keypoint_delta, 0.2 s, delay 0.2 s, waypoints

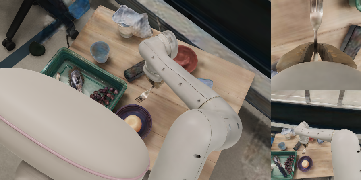R 79 1219 592, 0 100 0, -72 0 69, 8. Camera 1310, 0 91 42, 100 0 0

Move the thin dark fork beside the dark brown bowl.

R506497482494501506505501495
